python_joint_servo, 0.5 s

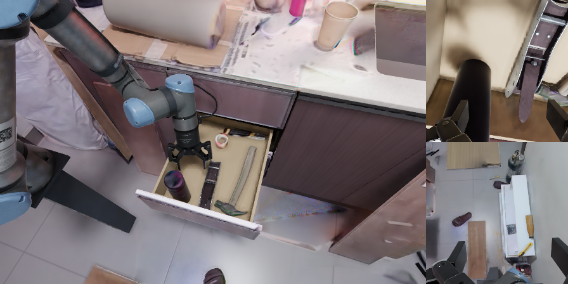R joints -50 -66 -48 -135 72 36, 264 -330 1011, 47 -1 -88, -1 -100 0, 88. L joints -34 -127 -127 -31 70 -52, 412 471 157, 15 -40 -91, 94 33 1, 81. Camera 610 197 898, -19 46 -87, 95 30 -5
right.servo_j([-0.874, -1.147, -0.831, -2.352, 1.264, 0.627])
right.gripper.move(0.088)
left.servo_j([-0.598, -2.219, -2.208, -0.549, 1.219, -0.903])
left.gripper.move(0.081)

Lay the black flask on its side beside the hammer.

left.servo_j([-0.475, -2.163, -2.327, -0.511, 1.114, -0.859])
